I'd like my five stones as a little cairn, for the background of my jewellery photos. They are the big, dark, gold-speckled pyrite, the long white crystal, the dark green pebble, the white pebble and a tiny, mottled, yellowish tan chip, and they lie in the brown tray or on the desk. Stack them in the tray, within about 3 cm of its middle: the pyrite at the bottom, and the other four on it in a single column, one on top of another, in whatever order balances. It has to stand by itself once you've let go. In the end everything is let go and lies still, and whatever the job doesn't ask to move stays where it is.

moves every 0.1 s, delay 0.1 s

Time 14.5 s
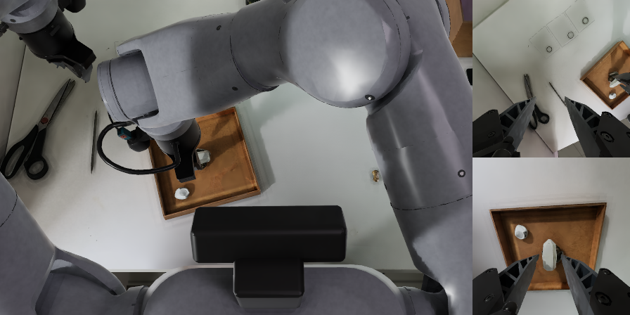C567 R472705338511599502482500598035e524594318 L427680365500600500582500443048e433569303

R500483499
R507482503
R514484505500499501500e509481492
R527490508e517480494
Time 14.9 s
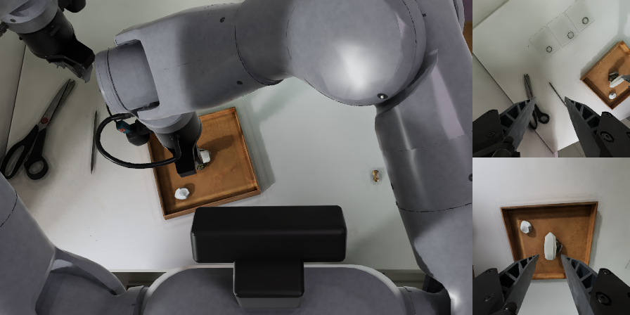C567 R473699338510599502481500598035e527589317 L427680365500600500582500443048e433569303

R538495512500499501500
R549498515499499501496
R556498516499499501500
R565498518499499502500
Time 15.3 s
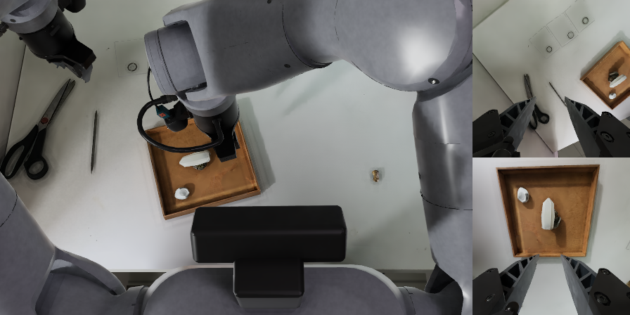C567 R489698343508600502478500598033e537583316 L427680365500600500582500443048e433569303

R570498519499498502500
R575498521499499502500e541487491
R576499521499499502500e538489489
R579498522500499502500
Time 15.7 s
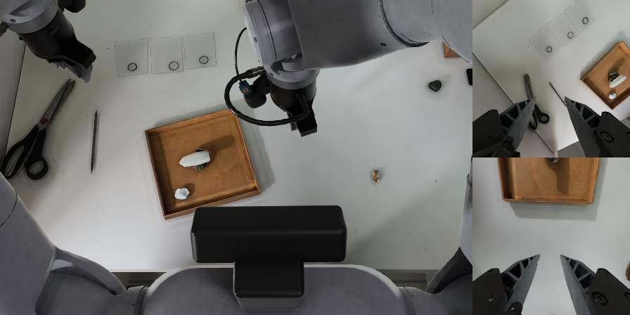C567 R518698352505600501473500596032e554579314 L427680365500600500582500443048e433569303

R577499520499499502500
R573500519499499502500
R569500520499499503500
R563503518
